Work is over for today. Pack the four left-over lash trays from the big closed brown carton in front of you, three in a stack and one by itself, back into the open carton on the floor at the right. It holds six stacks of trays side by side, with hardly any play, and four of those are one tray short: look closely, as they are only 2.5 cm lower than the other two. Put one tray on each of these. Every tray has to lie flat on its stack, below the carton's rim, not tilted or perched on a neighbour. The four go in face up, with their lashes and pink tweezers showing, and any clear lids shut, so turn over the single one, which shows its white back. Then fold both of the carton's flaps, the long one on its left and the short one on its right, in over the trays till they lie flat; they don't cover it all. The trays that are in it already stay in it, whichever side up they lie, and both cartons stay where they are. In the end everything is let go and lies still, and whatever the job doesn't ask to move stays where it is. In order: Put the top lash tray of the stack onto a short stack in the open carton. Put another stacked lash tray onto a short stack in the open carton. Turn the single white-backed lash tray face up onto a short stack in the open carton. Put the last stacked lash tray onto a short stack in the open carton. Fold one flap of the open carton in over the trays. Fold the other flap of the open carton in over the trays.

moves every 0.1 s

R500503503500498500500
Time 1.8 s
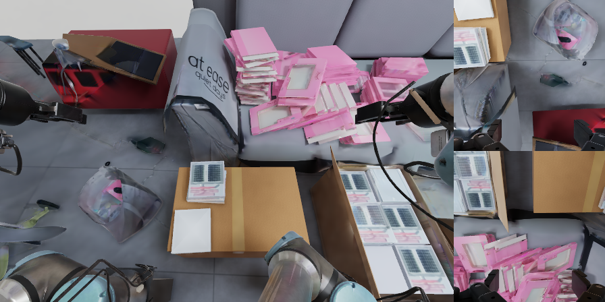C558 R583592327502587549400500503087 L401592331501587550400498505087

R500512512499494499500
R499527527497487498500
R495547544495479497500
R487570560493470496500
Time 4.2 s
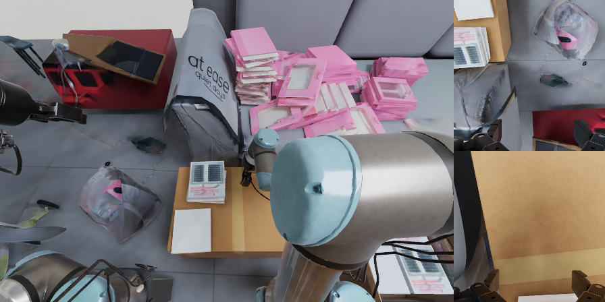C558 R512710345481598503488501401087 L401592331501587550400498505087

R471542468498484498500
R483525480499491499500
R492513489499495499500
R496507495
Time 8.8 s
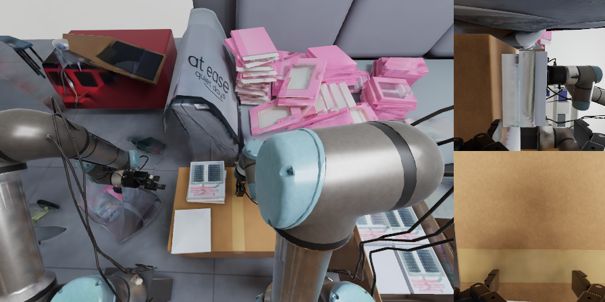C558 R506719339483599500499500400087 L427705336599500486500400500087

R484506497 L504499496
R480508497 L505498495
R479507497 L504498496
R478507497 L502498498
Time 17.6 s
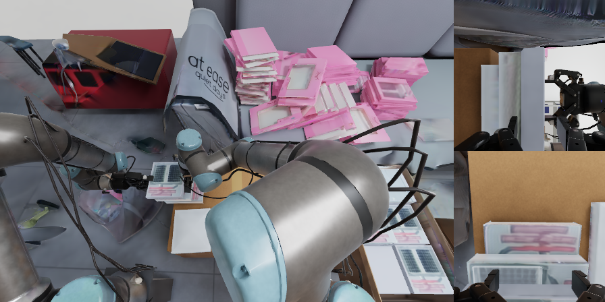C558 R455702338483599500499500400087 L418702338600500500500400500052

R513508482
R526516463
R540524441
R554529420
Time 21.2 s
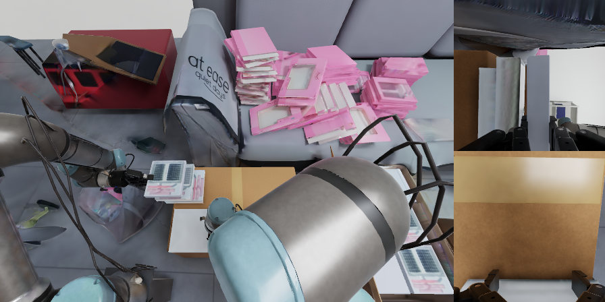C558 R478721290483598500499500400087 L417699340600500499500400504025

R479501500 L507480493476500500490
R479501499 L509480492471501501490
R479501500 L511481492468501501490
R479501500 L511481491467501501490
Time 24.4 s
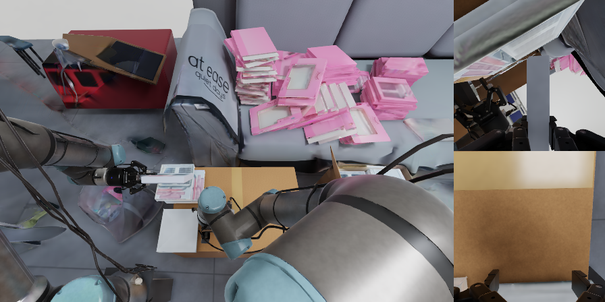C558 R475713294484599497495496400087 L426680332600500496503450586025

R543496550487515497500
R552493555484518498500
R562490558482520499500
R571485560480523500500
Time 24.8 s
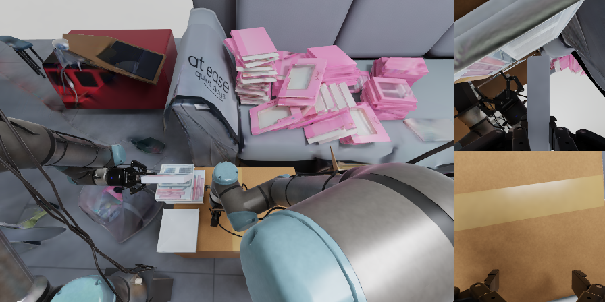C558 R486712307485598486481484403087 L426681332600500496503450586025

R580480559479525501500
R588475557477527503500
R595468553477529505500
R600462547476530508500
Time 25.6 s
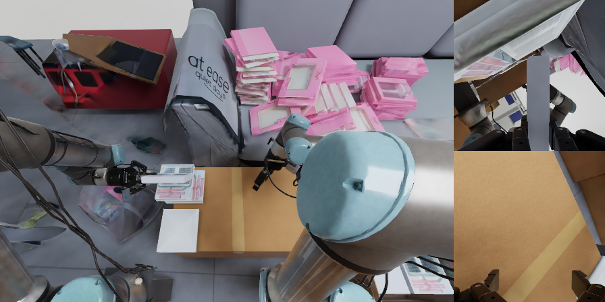C558 R532695329462584462445446436087 L426681332600500496503450586025

R609432512481535519500
R606428505483535520500
R602425499485535521500
R598423493487535521500
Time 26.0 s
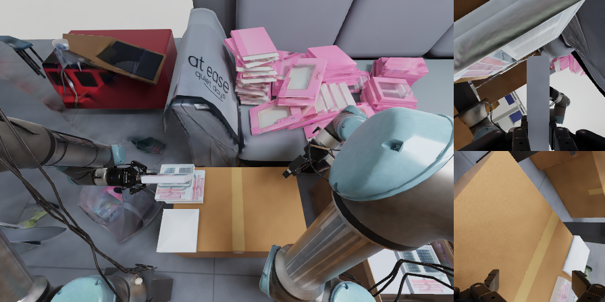C558 R557678331438570465440429463087 L426681332600500496503450586025

R592422489489534521500
R586423486492533520500
R579426483494531519500
R572430482495529518500
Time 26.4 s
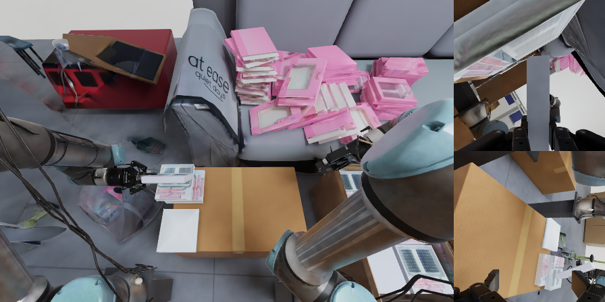C558 R578660328420556479446417485087 L426681332600500496503450586025

R564436482496526516500
R555443482497523514500
R546451484498519512500
R536460487499515510500
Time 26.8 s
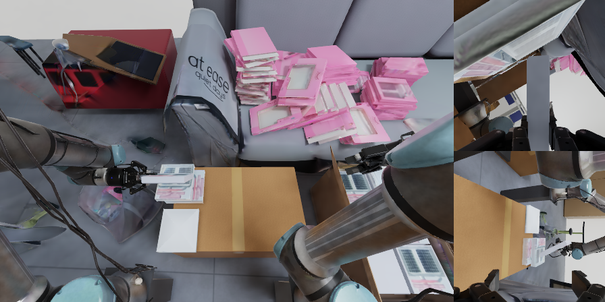C558 R592646324411545495455411498087 L426681332600500496503450586025

R526471490500511507500
R517482494500507504500
R510490497500504502500
R506495499
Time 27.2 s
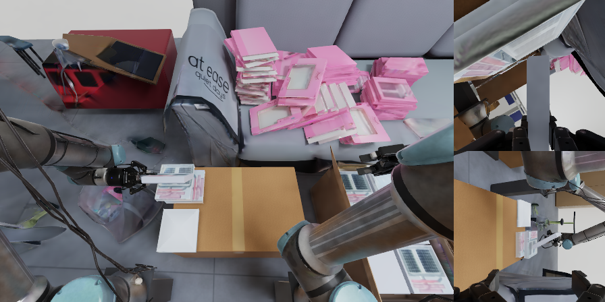C558 R597641322409541501459409501087 L426681332600500496503450586025

R503498500
R502499500
hold
hold
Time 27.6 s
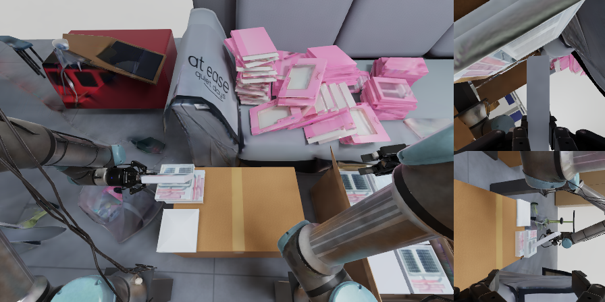C558 R597640322409541502459409501087 L426681332600500496503450586025

L504499502
L515495509503500500490
L533490519508500500490
L555482530513500500490
L579475539519500499490
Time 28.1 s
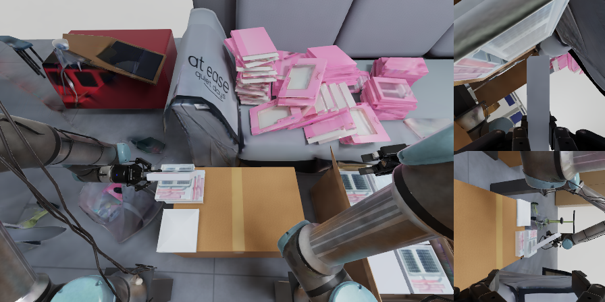C558 R597640322409541502459409501087 L433679336600500496503445584025

L604467544524500499490
L626461544528500499490
L604468533523500499490
L618465527526499499490
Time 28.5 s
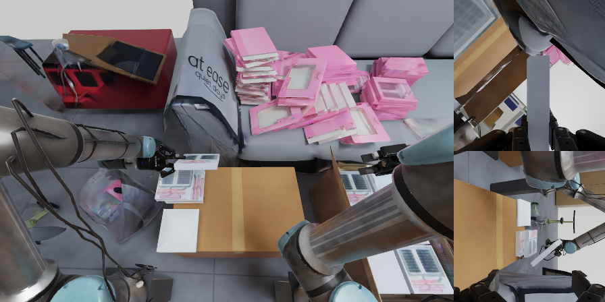C558 R597640322409541502459409501087 L459671346600500496503430571025

L631461517528499499490
L607469511523499499490
L623463502526499499490
L634460490529500499490
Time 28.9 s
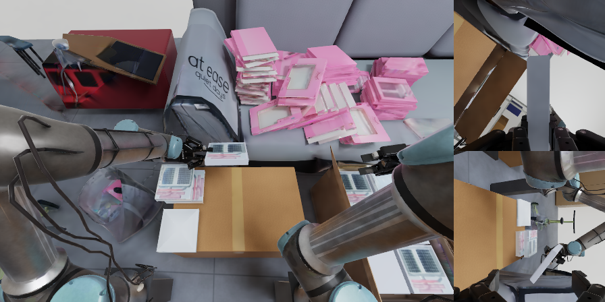C558 R597640322409541502459409501087 L487663350600500497501416555025

L608467489523500499490
L620463478526500499490
L624461466528500499490
L598468470522500499490
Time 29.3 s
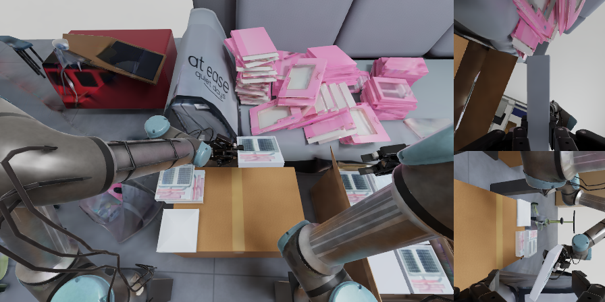C558 R597640322409541502459409501087 L516654346600500497501406535025

L603466459524499499490
L600466452524499499490
L599465445525499499490
L591466442524500500490
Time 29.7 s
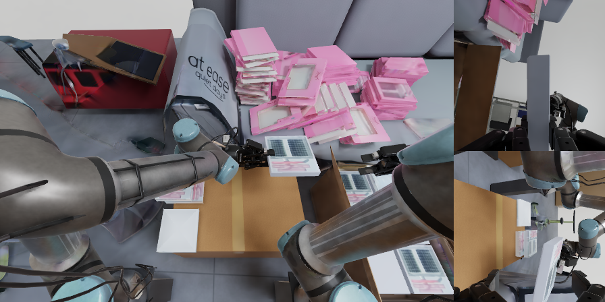C558 R597640322409541502459409501087 L540647335600500498500401516025

L576471447521500500490
L555477458515500500490
L535485471510500500490
L520491483506500500490
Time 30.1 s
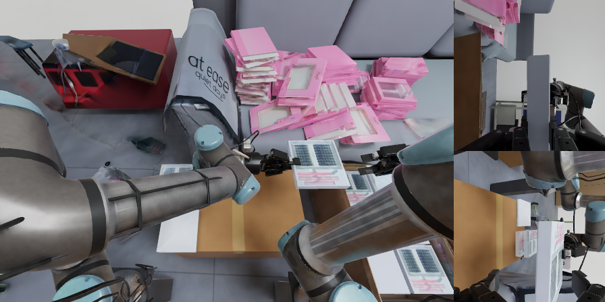C558 R597640322409541502459409501087 L555641325600500497500400502025

L510494491503500500490
L505497496
L503497498
L501498499
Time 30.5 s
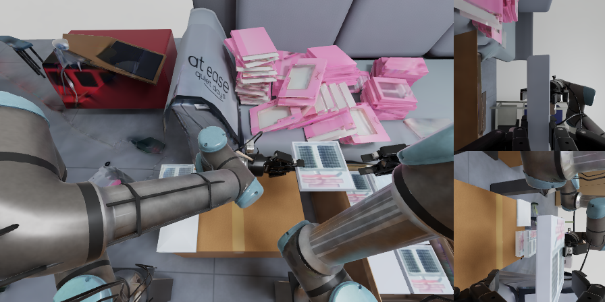C558 R597640322409541502459409501087 L557640323600501498501400500025

hold
hold
hold
hold
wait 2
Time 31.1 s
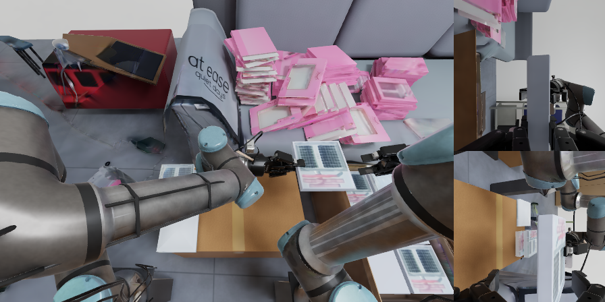C558 R597640322409541502459409501087 L557640323600500497500400500025

R494499501500500508467
R488499502501500516467
R482499503501500524467
R479498504501499529490
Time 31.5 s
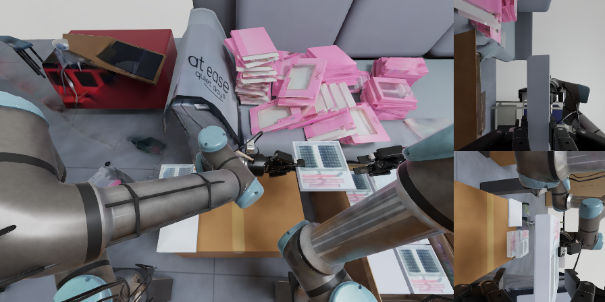C558 R595640322405531502469405501065 L557640323600500497500400500025

R478498504501499530482
R478498504500499529500
R483498504500499523500
R484499503500500516500
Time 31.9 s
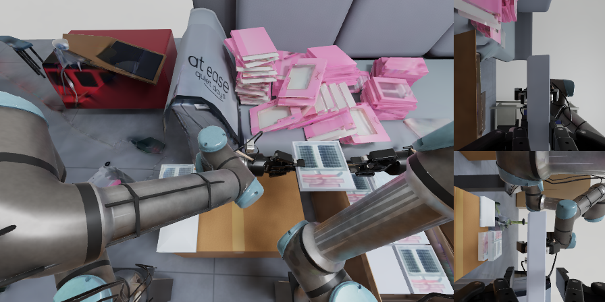C558 R590640323400508501492400500055 L557640323600500497500400500025

R484499502500500511500
R487500502500500507500
R486500501500500504500
R487500501
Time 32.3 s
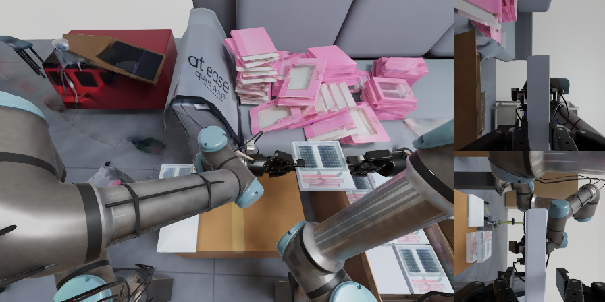C558 R586640323400501501499400500055 L557640323600500497500400500025

R487500501
R490500500
R493500500
R496500500
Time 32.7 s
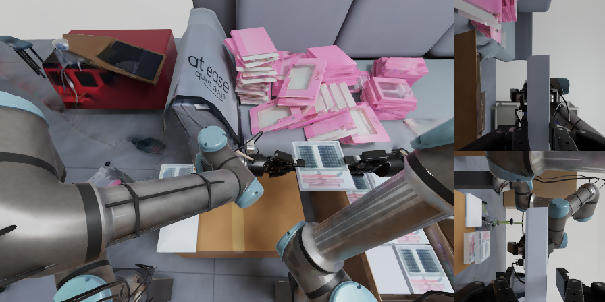C558 R584640323400500501500400500055 L557640323600500497500400500025

R497500500500500500460
R498500500500500500460
R499500500500500500460
R499500500
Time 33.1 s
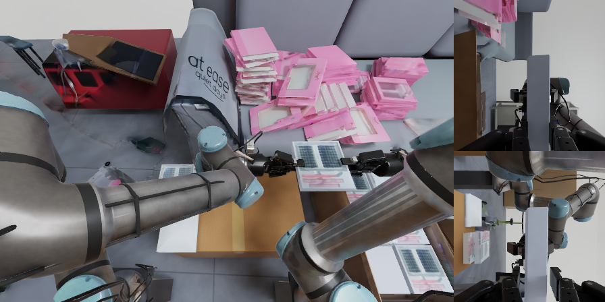C558 R583640323400500501500400500033 L557640323600500497500400500025

R500500501500500500460
R500500501500500500474
R500500500500500500474 L500500500500500500540
R500500500500500500474 L500499500500500500540
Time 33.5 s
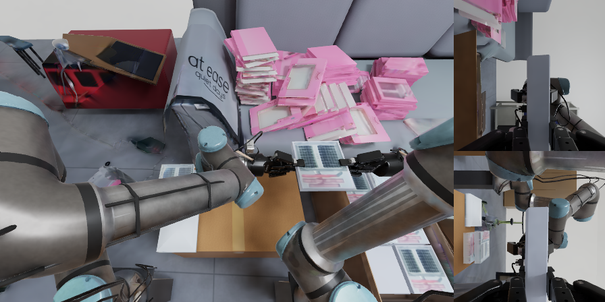C558 R583640323400500501500400500026 L557640323600500498500400500025

L500499500500500500540
L500499500500500500540
R505496500 L497496500500500500540
R509493500 L494492500500500499538
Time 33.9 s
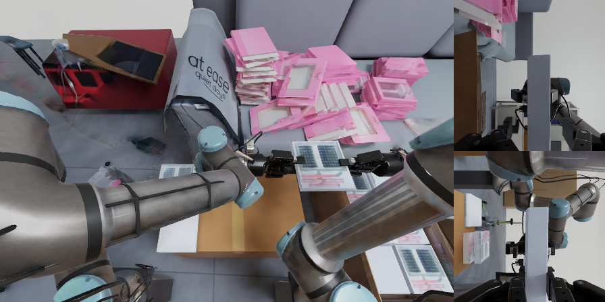C558 R583640323400500501500400500026 L556640323600501498501400500065

R514489500 L491488500500500499523
R517487500 L489486500500500499522
R514489500 L491489500500500500514
R510493499 L493492500
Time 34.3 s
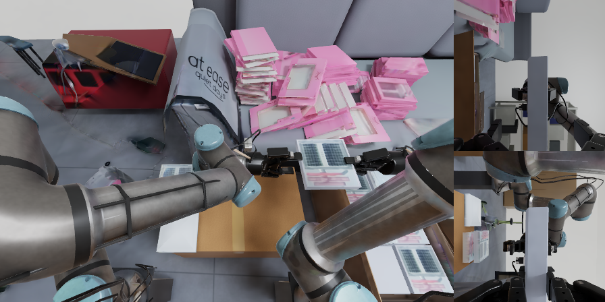C558 R586637324400500501500400500026 L554637323600500498500400500087

R506496499 L496495500
R504498499 L498497500
R503499500 L499498500
L499498500
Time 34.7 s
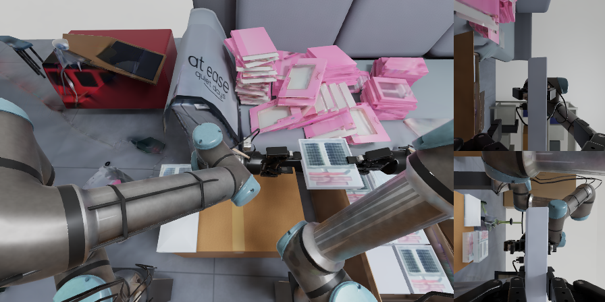C558 R587636323400500501500400500026 L554636323600500498500400500087

hold
hold
R506503502500500499490
R522510507501500496490
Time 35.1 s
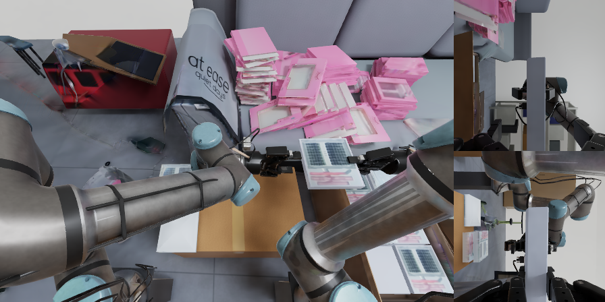C558 R588636324400500501500400500026 L554636323600500498500400500087

R547521516501499492490
R576535525501499486490
R604549532501498481490
R588542527501499484490
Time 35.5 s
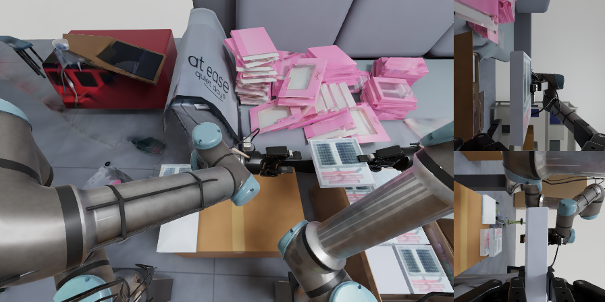C558 R604643329400509500491400499026 L554636323600500498500400500087

R603551529501499481490
R615559530500500479490
R593548524500500483490
R604555525500500481490
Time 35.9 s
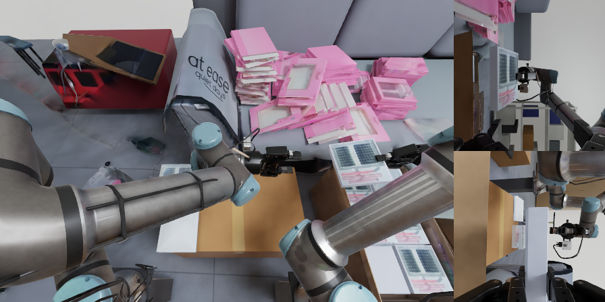C558 R629655335403525499475403499026 L554636323600500498500400500087

R607559523499501480490
R610561522499501479490
R602558519499501480490
R581546514499501484490
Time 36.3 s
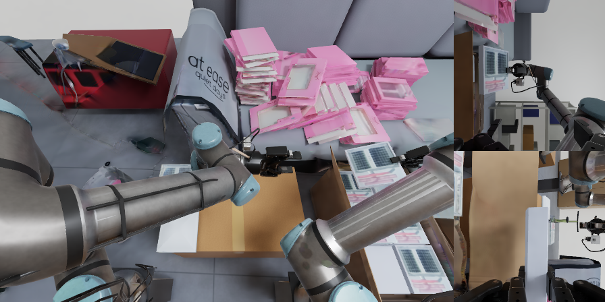C558 R654669341408540500460408499026 L554636323600500498500400500087

R554531509499501489490
R532519505500501494490
R516510503500501497490
R508505502
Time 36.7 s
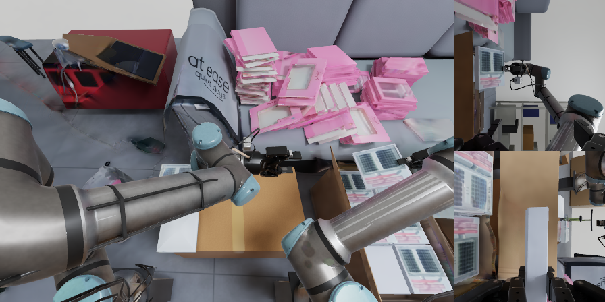C558 R664675342411546500454411500026 L554636323600500498500400500087

R503502501
R501501501
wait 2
L498501503
L490505511497500500500
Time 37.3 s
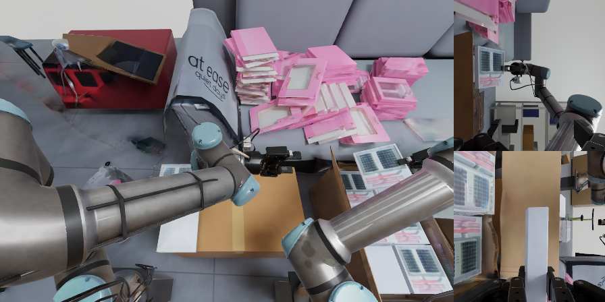C558 R665675342412547500453412500026 L553636323600500498500400500087

L477511522494500500500
L461518536489500500500
L442525549484500500500
L423533559480500500500
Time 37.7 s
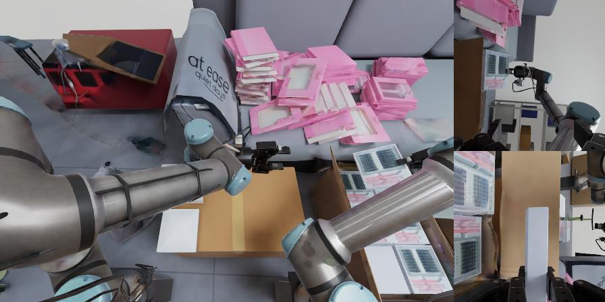C558 R664676342411546501454411500026 L545640330600500497501400508087

L402540565476500500500
L419532551481500500500
L404537551479500500500
L388541547476500500500
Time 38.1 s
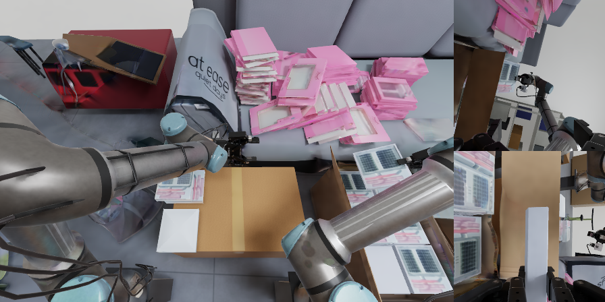C558 R664675342411546501454411500026 L524649344600500497501404526087

L408534536481500500500
L388540533477500500500
L372545526475500500500
L394536519479500500500
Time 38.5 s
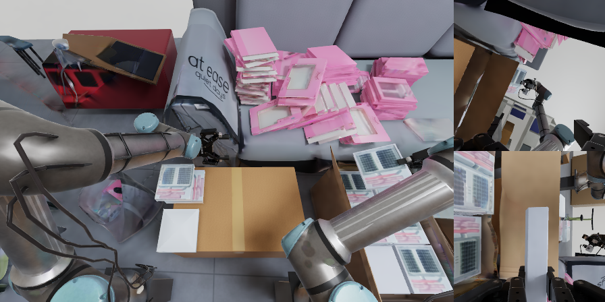C558 R664675342411546501454411500026 L498659353600500497501410544087

L377542511476500501500
L366546500474500501500
L392537497480500501500
L381541487478500501500
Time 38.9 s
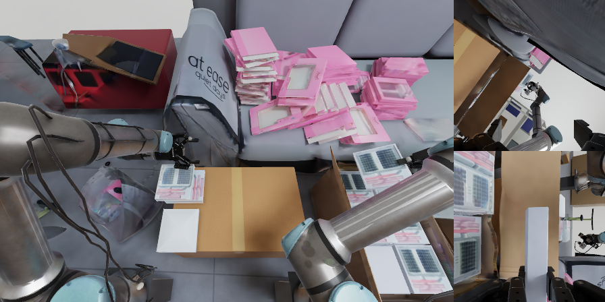C558 R664675342411546501454411500026 L469669354600500497501421561087

L376543476477500501500
L402535478481500500500
L397537469480500501500
L399538461479500501500
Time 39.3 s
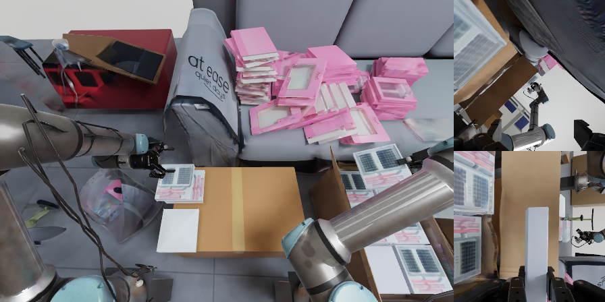C558 R664675342411546500454411500026 L443678349600500497502432574087

L399539455479500501500
L406537451480500501500
L421532455483500500500
L442524464488500500500
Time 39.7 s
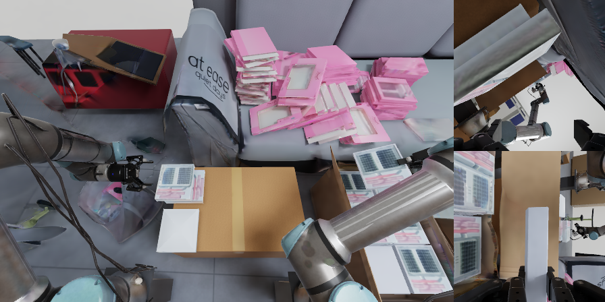C558 R664675342411546500454411500026 L421686338600500497502446584087

L463515476492500500500
L478509486496500500500
L489505493
L494502497
